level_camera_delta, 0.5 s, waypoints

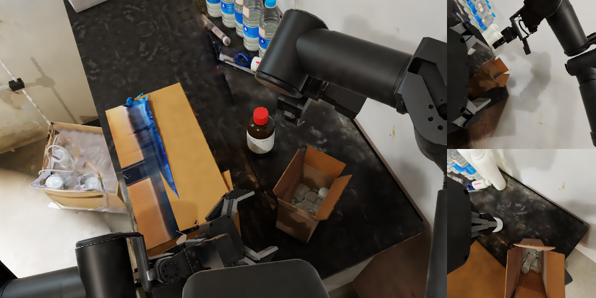R 103 793 528, -1 100 8, -51 6 -86, 0. L 29 735 272, 83 27 49, 36 42 -83, 101. Camera 997, -6 87 50, 100 7 0

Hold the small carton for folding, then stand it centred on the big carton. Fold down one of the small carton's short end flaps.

R569499464491494483500 L559553486499487477503
